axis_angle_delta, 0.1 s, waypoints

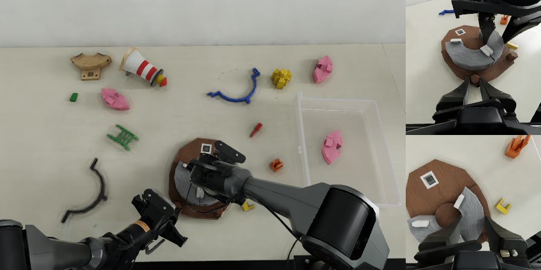R 217 -52 51, 12 -14 -98, -60 -80 4, 45. L 166 62 37, 53 -46 -71, -65 -76 1, 20. Camera 9 -10 834, 42 -1 -91, -1 -100 0

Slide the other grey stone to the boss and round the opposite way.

right position: 1.0 -0.4 -0.2; rotation: 0.12 -0.12 0.98 6.4; gripper: 3.4
left position: -0.3 -0.2 -0.1; rotation: 0.22 -0.02 0.97 2.9; gripper: 0.9
